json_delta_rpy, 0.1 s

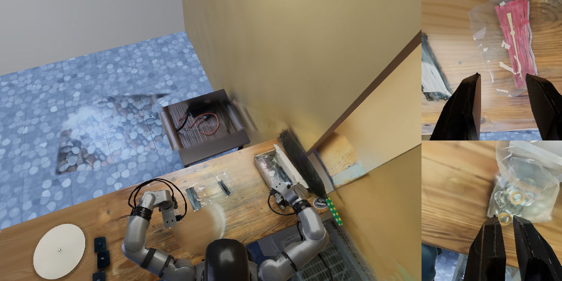R 272 -286 40, -1 1 -100, 65 -76 -2, 12. L 249 227 74, -1 1 -100, -27 96 1, 40. Camera 56 47 1041, 48 0 -88, -1 -100 0

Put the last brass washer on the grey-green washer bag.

{"right": {"position": {"x": -0.3, "y": 0.1, "z": -1.8}, "grip": 0.11}}
